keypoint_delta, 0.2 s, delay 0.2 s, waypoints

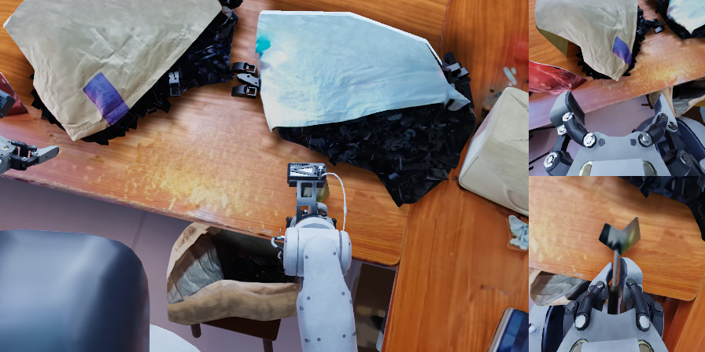R 87 1329 479, 2 83 56, 100 0 -3, 10. L -411 1156 573, 40 58 70, 87 -2 -49, 126. Camera 1364, 0 92 39, 100 0 0

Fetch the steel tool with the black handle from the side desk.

R492507506508501499489501499
